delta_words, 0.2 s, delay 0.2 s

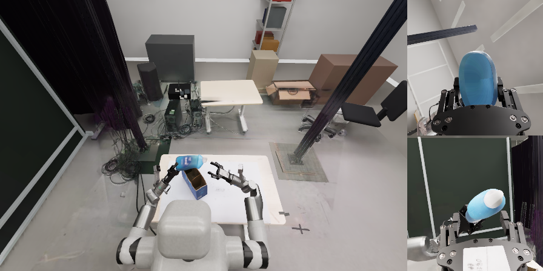R 53 845 526, -87 -43 24, 24 6 97, 62. L -150 882 569, 62 -56 55, -42 -83 -37, 51. Camera 1249, 0 73 68, 100 -1 0

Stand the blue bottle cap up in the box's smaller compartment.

R left 17 up 14 away 30 tipnear 2 ccw 4 close 1 L tipaway 0 close 40
